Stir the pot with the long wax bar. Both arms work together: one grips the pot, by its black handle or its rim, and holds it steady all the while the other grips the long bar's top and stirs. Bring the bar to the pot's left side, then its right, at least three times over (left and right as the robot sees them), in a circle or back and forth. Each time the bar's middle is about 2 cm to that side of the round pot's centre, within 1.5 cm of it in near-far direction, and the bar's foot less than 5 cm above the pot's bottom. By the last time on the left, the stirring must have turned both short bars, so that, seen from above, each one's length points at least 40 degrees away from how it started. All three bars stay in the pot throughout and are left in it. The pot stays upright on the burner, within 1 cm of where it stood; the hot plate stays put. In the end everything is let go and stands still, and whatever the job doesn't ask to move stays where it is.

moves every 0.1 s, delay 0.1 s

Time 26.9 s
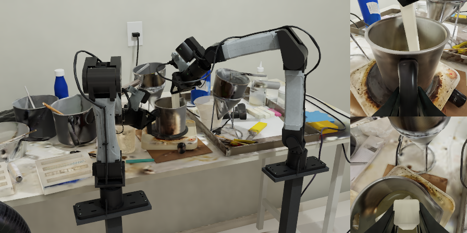C522 R499617595454570554580506560023 L482633574568528567570499429018

R512518503489523484490
R514519502489522483490
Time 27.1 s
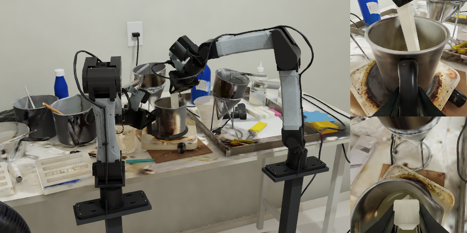C522 R499618596460574554584507553023 L482633574568528567570499429018

R512519505488521482490
R512520507488519482490
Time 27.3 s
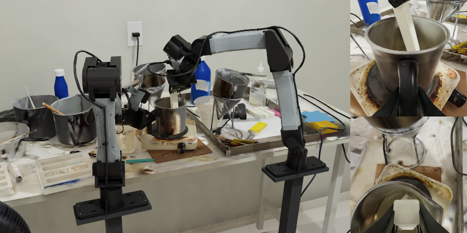C522 R498618598468578554590506544023 L482633574568528567570499429018

R509520506489514485490
R508522504490509488490
